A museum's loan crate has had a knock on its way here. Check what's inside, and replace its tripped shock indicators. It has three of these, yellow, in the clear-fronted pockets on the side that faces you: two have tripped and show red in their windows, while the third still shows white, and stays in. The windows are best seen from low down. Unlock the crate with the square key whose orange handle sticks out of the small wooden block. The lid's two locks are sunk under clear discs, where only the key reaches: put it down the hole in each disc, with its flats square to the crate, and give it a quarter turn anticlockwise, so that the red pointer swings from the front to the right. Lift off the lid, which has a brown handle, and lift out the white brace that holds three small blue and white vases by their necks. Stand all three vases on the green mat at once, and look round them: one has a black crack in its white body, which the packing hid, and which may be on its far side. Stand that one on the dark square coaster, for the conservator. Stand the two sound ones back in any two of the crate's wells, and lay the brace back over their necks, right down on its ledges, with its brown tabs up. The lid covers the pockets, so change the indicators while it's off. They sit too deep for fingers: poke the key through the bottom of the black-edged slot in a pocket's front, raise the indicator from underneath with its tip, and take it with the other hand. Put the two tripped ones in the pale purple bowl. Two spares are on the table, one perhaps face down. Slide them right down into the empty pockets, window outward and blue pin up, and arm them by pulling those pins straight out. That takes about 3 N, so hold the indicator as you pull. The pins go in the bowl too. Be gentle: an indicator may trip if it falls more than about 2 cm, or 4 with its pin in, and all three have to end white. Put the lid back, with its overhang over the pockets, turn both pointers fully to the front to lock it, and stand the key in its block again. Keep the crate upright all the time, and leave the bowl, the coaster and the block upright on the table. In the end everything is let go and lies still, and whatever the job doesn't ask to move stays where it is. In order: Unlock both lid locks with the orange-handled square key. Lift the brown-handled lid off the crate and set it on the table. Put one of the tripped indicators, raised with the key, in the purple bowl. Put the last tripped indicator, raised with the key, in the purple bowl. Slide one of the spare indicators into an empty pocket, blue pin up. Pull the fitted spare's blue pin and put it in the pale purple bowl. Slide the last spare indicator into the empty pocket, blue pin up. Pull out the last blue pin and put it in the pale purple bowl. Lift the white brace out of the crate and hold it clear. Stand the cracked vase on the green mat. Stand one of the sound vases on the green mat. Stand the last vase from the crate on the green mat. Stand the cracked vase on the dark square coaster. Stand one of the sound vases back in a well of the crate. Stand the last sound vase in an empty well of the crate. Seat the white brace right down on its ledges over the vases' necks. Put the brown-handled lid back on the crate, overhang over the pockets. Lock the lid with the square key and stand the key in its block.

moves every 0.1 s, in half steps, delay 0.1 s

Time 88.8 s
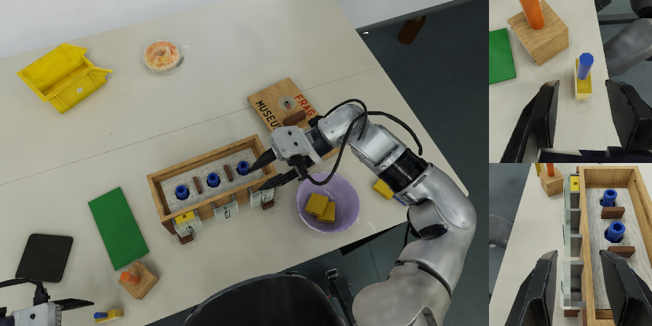C565 R501635304423552464458501591033e569612283 L431662248570569517523500403037e427604214

L524536498
L527540495
L525540496
L519530494
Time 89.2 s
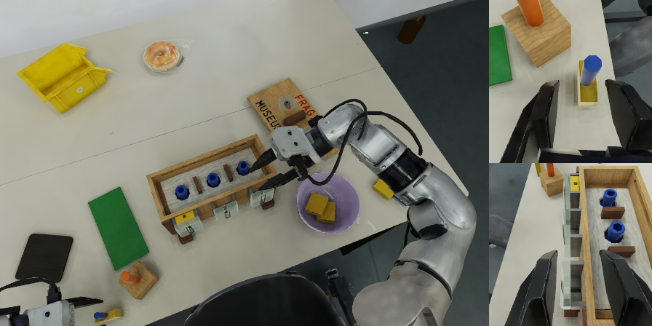C565 R501635304423552464458501591033e569612283 L434667249569570518524501403037e427605214

L515520495
L509512493
L508508495
L507506494496500499464
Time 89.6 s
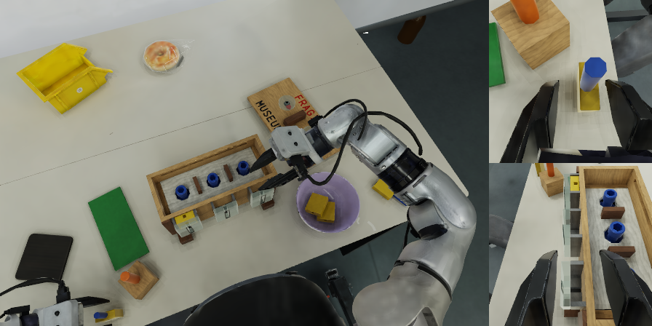C565 R501635304423552464458501591033e569612283 L435669249569570518524501403037e427606214

L507506494496500499464
L507506494496500499480
L503506491496500499488
L503506492496500499487
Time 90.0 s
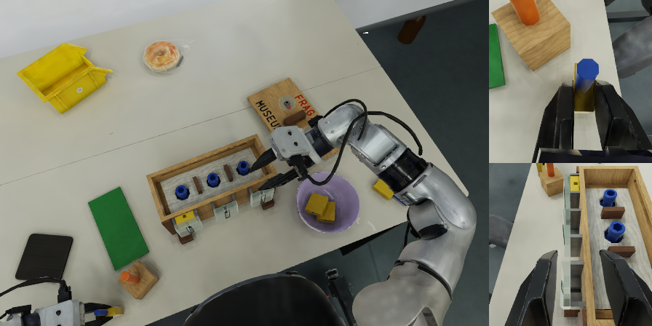C565 R501635304423552464458501591033e569612283 L435669249569570518524501403014e427606214

L503506492496502499487
L502502494
L502500494
L504486495
L502474494
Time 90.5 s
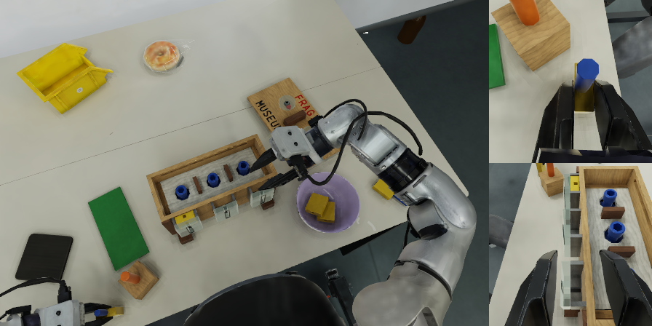C565 R501635304423552464458501591033e569612283 L436669248570570517524500403014e427605214

L501460503
L500452511
L500458513506498500490
L502466513506500500490
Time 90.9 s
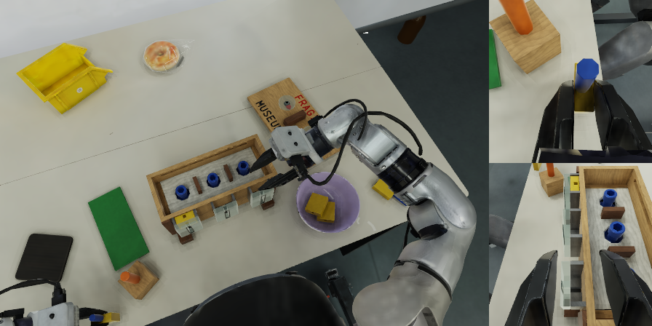C565 R501635304423552464458501591033e569612283 L436663246570570515524497403014e427601212

L502478513506500500490
L500484513506500500490
L498490510506500500490
L497490509506500500490
